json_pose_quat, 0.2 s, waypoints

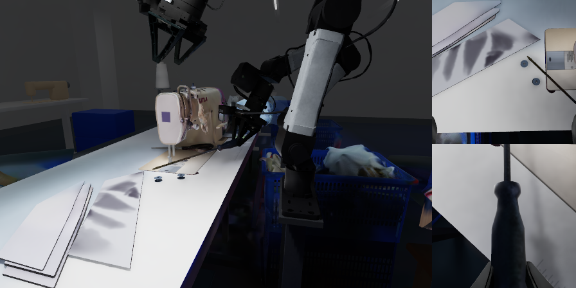R 172 -40 75, 38 31 -87, 69 -73 4, 23. L 276 204 305, 46 0 -89, -1 -100 -1, 98. Camera 45 723 265, 24 -94 -25, -97 -25 0
{"right": {"position": [0.172, -0.040, 0.075], "rotation": [0.075, -0.897, -0.362, -0.243], "gripper": 0.023}, "left": {"position": [0.276, 0.204, 0.305], "rotation": [0.002, -0.972, 0.006, -0.236], "gripper": 0.098}}

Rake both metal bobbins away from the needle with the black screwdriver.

{"right": {"position": [0.177, -0.035, 0.082], "rotation": [0.083, -0.889, -0.367, -0.261], "gripper": 0.000}, "left": {"position": [0.276, 0.203, 0.306]}}
